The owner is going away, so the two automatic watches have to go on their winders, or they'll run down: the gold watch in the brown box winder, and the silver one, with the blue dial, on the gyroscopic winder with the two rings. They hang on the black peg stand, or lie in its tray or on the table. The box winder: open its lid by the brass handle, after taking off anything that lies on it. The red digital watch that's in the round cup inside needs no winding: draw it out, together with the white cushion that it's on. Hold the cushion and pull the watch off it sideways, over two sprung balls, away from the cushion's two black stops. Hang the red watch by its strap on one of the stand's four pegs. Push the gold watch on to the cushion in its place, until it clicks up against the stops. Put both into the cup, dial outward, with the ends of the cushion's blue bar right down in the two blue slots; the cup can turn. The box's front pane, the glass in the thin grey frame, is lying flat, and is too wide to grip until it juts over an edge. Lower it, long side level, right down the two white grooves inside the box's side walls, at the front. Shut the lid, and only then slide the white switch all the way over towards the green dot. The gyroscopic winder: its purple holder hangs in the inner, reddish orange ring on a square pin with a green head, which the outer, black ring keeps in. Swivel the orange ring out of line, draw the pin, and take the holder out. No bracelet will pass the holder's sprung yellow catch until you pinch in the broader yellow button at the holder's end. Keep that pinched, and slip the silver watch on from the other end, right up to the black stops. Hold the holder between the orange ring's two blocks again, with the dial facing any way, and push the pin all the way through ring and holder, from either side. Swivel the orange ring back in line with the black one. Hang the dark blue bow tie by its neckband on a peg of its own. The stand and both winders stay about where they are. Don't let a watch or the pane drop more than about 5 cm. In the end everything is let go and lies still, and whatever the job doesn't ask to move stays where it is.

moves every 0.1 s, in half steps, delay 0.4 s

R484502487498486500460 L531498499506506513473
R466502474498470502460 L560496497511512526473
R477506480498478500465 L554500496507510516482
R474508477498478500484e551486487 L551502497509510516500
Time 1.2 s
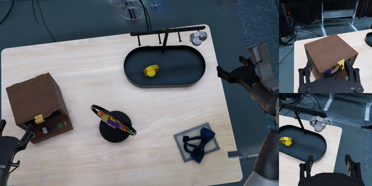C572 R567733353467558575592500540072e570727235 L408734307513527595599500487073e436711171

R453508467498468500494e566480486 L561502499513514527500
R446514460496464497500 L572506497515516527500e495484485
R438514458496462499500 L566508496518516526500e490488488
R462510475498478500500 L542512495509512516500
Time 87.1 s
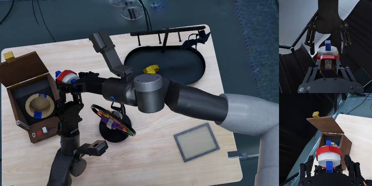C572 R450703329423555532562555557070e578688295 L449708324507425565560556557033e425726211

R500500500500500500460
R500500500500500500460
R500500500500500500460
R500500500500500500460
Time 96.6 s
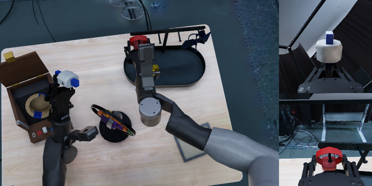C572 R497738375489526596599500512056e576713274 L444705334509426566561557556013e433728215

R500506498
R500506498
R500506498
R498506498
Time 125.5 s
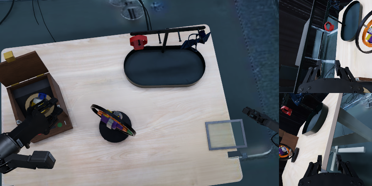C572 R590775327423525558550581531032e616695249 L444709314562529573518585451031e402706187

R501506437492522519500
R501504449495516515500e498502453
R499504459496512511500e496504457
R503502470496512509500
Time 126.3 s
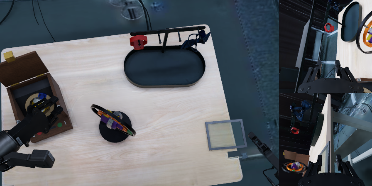C572 R593778305443513581531595507032e618695230 L444709314563529572516586451031e400705188

R500500488497504504500e495502471
R502500488499506504500
R502500488500506502500
R498500489
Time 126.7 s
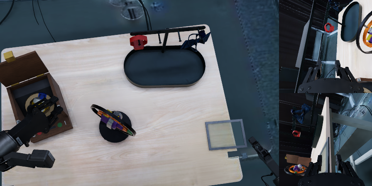C572 R593778302447512584528596505032e618694227 L444709314563529572516586451031e400705188

R497500493
hold
hold
hold
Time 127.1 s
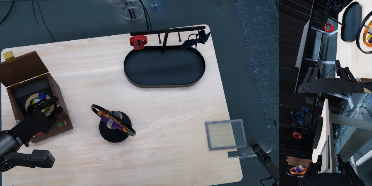C572 R593778300450511586526597503032e618695223 L444709314563529572516586451031e400705188

R486500510
R470500517498500500500
R462500521
R461500523
R475500516e494508491
R489498506e494506489
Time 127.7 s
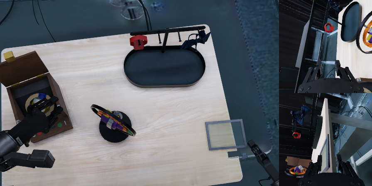C572 R592778299450512586526596502032e618694222 L444709314563529572516586451031e400705188

R500492500500500500482
R496488499500500500482
R496484499500500500488
R496482499
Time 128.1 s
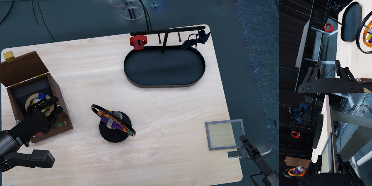C572 R585778303450512586526596502032e617695222 L444709314563529572516586451031e400705188

R496482499500500500494
R496482499500500500494
R496482499e504488487
R496484499e503490484
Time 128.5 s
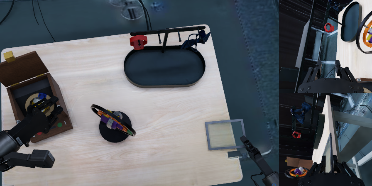C572 R585776303450512586526597502015e618693221 L444709314563529572516586451031e400705188

R498490500500500500491
R498496500500500500491
hold
hold
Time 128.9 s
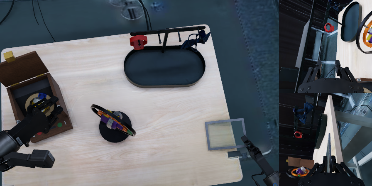C572 R584773303450512586526596502009e620690220 L444709314563529572516586451031e400705188

hold
R500470500
R500442500
R487432504
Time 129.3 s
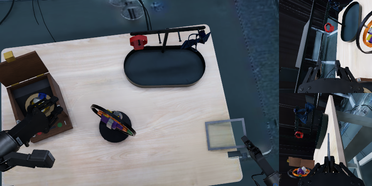C572 R584772303450512586526596501004e621688220 L444709314563529572516586451031e400705188

R473436503e522442504
R450454509495498503497e511462496
R436468515493500503497
R429472520495500503497
R455480512
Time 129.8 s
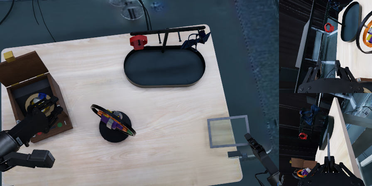C572 R584763304451513586527596501004e624680221 L444709314563529572516586451031e400705188

R456482516497500504497
R445482525e494510487
R430472530497500504497e493516482
R458478521
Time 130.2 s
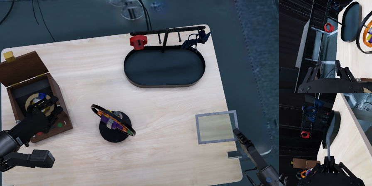C572 R572756306450516585526597497004e626675221 L444709314563529572516586451031e400705188

R457476525500502502497
R446480531496502501497
R431470534497500506497
R458480521
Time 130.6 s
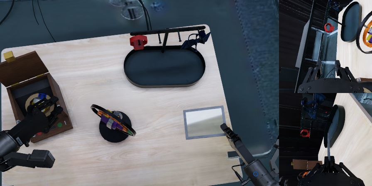C572 R562753310451519585525597493004e625676220 L444709314563529572516586451031e400705188

R458480521499500504497e489526492
R446482529496502501497
R432470536497502504497
R455476524
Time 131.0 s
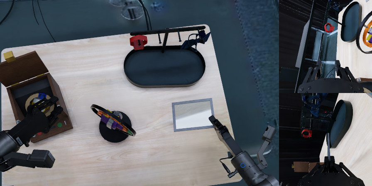C572 R552750316451521585524597490004e624680220 L444709314563529572516586451031e400705188

R455478522499500504497
R446480527495500503497
R431470534497500506497
R455476522
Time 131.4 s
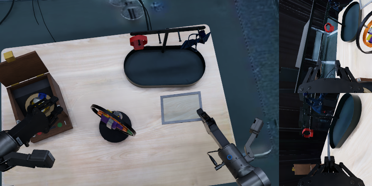C572 R543748320452524585524596487004e622686219 L444709314563529572516586451031e400705188

R456476520499500504497
R445480525495500503497
R429468532495498505497
R455476522e470538507
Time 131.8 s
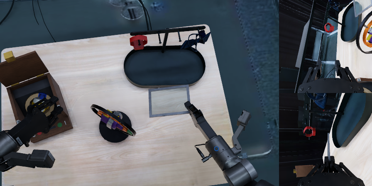C572 R533744326452525584522596484004e618694221 L444709314563529572516586451031e400705188

R454474518499498504497e468538506
R445478521493500503497
R428466526495498505497
R454472518
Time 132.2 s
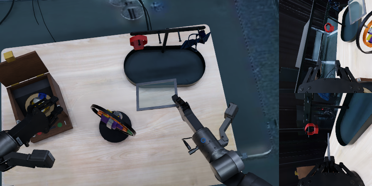C572 R522741330452528583521596480004e613702224 L444709314563529572516586451031e400705188

R453474514497498506497
R441476514493498505497
R426466517495496505497
R453474512
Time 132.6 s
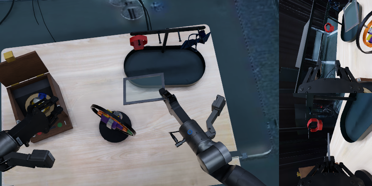C572 R512737334451531582519595476004e605710228 L444709314563529572516586451031e400705188

R453476510495496503497e460526519
R442476508491496504497e447532525
R427464511493496507497
R454478508
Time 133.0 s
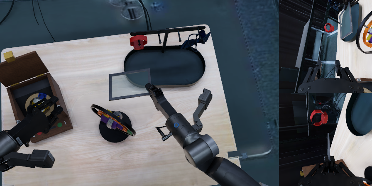C572 R502733336449533579518594472004e598716233 L444709314563529572516586451031e400705188

R453476502495496503497
R443476500491494503497
R427464499493492505497
R455476502495496503497
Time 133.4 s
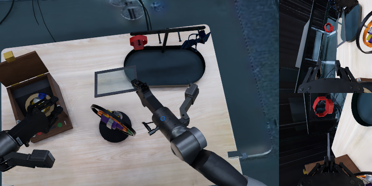C572 R492730338447537576516593467004e589721238 L444709314563529572516586451031e400705188

R452476495495494503497e454510518
R441474491491494503497e443512522
R433466490491492504497
R454476496495494505497
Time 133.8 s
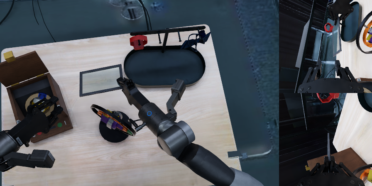C572 R481726337444540572516591462004e581724244 L444709314563529572516586451031e400705188

R465482494495496503497
R467484492494496501497
R465480492495494503497
R471484493
